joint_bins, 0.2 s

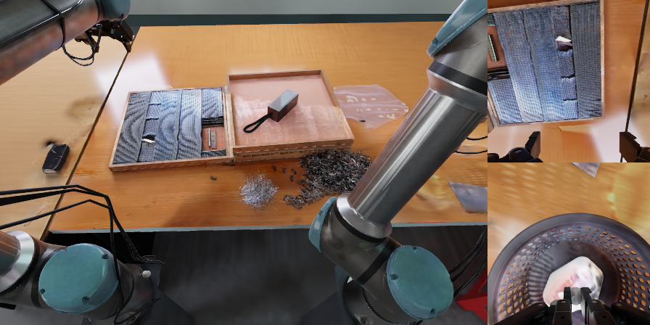R joints 45 -65 104 -129 -90 -64, 508 -625 44, 0 0 -100, -34 94 0, 14. L joints 83 -91 99 -118 -88 -7, 580 383 321, 34 -1 -94, 0 100 -1, 87. Camera -119 1 728, 60 2 -80, 1 -100 -1

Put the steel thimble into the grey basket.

128 128 128 128 128 128 10 128 128 128 128 128 128 255
